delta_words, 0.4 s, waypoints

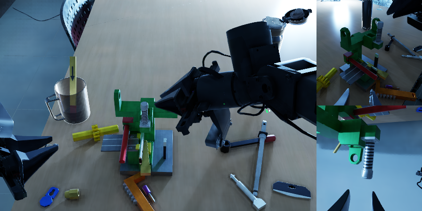R 10 384 457, -78 49 38, -42 4 -91, 21. L -189 421 382, 77 17 61, 62 0 -78, 21. Camera 600, 0 65 76, 100 0 0

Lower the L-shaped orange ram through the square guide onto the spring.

R left 3 up 9 near 16 tipaway 10 ccw 11 tipright 7 close 1 L right 37 down 26 near 9 tipnear 8 ccw 18 tipleft 1 open 11
